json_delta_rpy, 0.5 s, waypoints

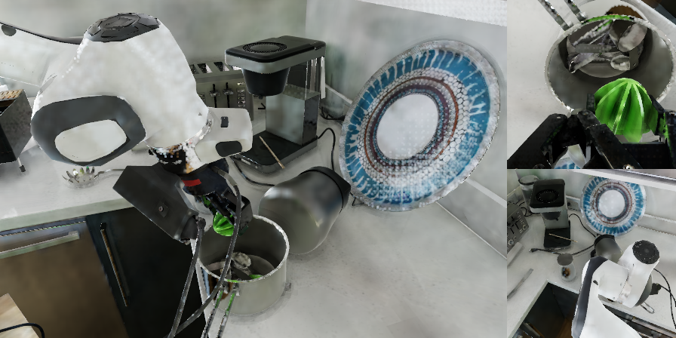R 431 -236 175, 34 -3 -94, 7 100 0, 51. Camera 131 -556 550, 63 56 -53, 65 -76 -2

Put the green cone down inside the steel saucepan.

{"arm": {"position": {"x": 24.1, "y": 0.8, "z": -61.3}, "rotation": {"roll": 0.0, "pitch": -0.4, "yaw": 0.8}, "grip": 0.13}}
